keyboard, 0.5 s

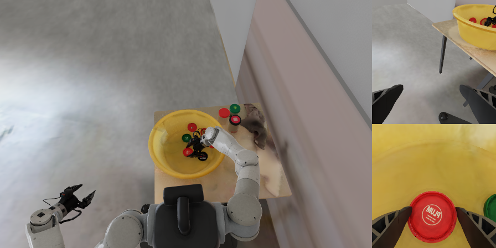R -13 1284 624, -64 77 -5, -9 -1 100, 66. L -547 1116 330, 35 58 74, 91 -2 -41, 82. Camera 1301, -2 84 55, 100 3 0

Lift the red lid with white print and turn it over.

R> a34 r43 w45 i30 q19 l17 x11
